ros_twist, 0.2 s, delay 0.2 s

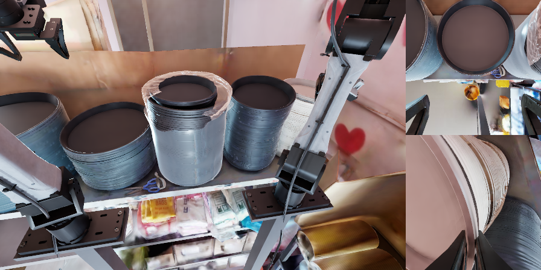R 356 -562 349, 35 -14 -93, -80 47 -37, 12. L 271 300 583, 48 2 -88, 1 -100 -2, 98. Camera -230 1 697, 77 -12 -62, -16 -99 0

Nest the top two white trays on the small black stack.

right_twist: {linear: {x: 0.001, y: 0.002, z: -0.001}, angular: {x: 0.00, y: 0.00, z: 0.00}}
right_gripper: {position: 0.000}
left_twist: {linear: {x: 0.000, y: 0.000, z: 0.000}, angular: {x: 0.00, y: 0.00, z: 0.00}}
left_gripper: {position: 0.098}
